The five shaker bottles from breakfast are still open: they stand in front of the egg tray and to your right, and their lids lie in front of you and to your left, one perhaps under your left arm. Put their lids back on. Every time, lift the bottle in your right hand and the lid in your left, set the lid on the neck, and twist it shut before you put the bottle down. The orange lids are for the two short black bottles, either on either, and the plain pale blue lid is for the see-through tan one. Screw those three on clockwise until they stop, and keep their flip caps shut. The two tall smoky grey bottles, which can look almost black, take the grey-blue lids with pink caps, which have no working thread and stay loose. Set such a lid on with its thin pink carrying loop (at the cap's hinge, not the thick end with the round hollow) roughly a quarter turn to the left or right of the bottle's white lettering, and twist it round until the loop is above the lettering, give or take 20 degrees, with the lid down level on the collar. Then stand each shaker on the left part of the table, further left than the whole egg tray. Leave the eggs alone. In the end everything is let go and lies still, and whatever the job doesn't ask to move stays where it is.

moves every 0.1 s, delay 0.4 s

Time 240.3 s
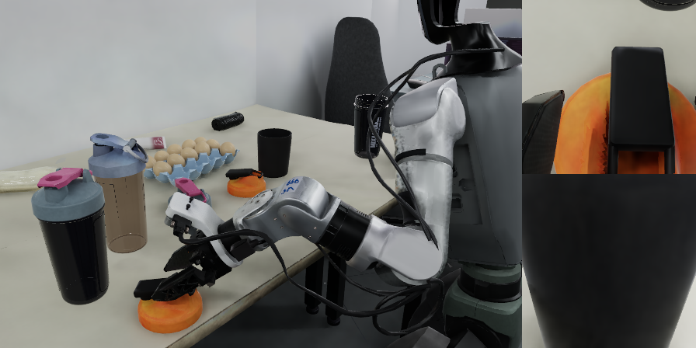C522 R602587529463504593593502537083e626572442 L464586372417556502503500600060e543566358

R497501506 L497500503500501501491
R498500503500499501460 L498499503500501501460
R497499503500499501460 L499499503501501500460
R498499502500500501460 L499499503501501500468
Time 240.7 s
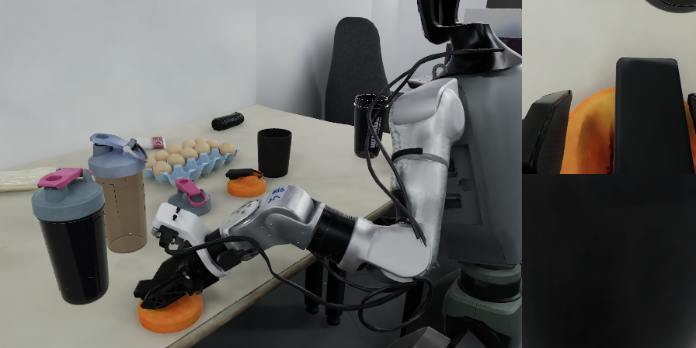C522 R600588534463505593593503537083e624572447 L461590372417556502503500600051e540566359

R497499502500500500460 L499499502501500500472
R498499501500500500460 L499499502500500500472
R498499501 L499499502500500500472
R498499500
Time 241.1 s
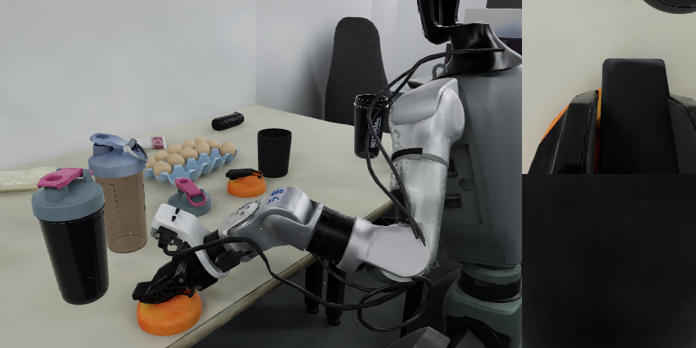C522 R600588535463506593593503537078e624573448 L461590372417556502503500600029e540566359

hold
hold
hold
hold
